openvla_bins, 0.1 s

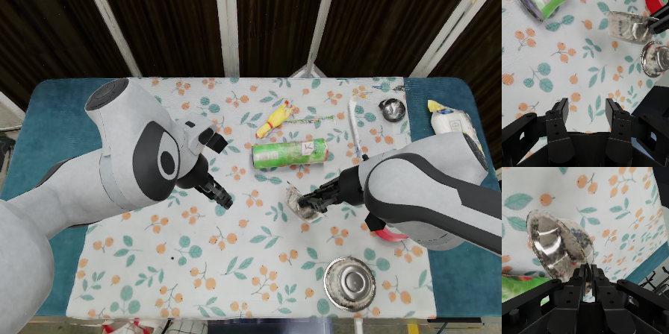R 125 74 712, -65 30 70, -58 41 -71, 7. L -70 63 689, 38 50 78, 69 42 -60, 45. Camera 850, 0 -40 -92

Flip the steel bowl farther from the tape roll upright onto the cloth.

128 129 128 153 116 99 0 132 128 127 123 127 115 135
